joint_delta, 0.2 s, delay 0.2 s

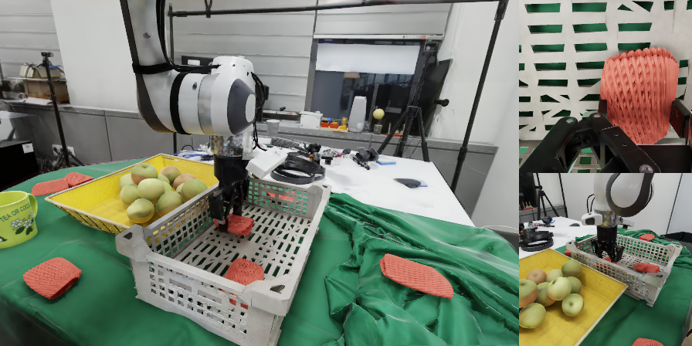R joints -28 33 22 -127 -27 155 -76, 538 -37 48, 0 -1 -100, -100 -2 0, 59. Camera 93 -297 357, 86 38 -34, 42 -91 5

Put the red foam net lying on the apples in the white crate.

R501515493503490514495460
